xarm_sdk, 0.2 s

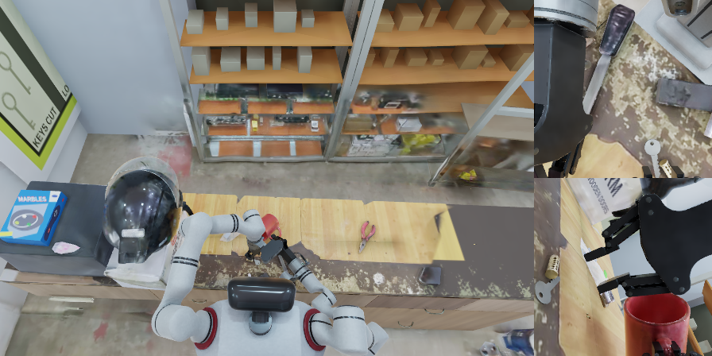R 393 -39 83, 79 61 -10, 28 -20 94, 10. L 323 34 60, 1 -1 -100, -68 73 -1, 24. Camera -138 -9 1342, 55 0 -83, 2 -100 1
right.set_servo_cartesian([393.0, -39.2, 83.4, 96.2, -19.2, 125.8])
right.set_gripper_position(131)
left.set_servo_cartesian([322.9, 34.4, 59.7, -179.5, 0.0, -137.1])
left.set_gripper_position(323)

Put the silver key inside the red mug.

right.set_gripper_position(0)
left.set_servo_cartesian([317.4, 30.6, 49.5, -179.7, -0.2, -137.3])
left.set_gripper_position(327)
